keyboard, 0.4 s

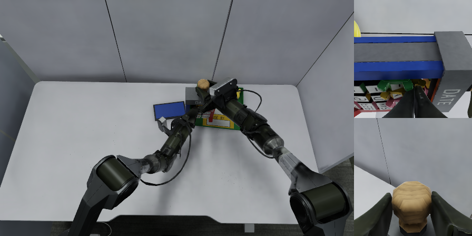R 101 690 474, -57 28 78, 81 -1 59, 38. L 80 791 443, 52 -6 85, -4 -100 -5, 0. Camera 952, 2 89 46, 100 -2 0

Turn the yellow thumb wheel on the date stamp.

R> w1 x38 L> f2
